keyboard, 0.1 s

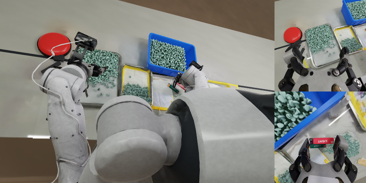R 510 755 497, 30 86 40, 80 0 -59, 82. L -24 585 420, 23 56 80, 96 -1 -27, 120. Camera 802, 26 85 46, 96 -29 0

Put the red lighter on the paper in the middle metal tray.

R> a2 r5 w2 x9
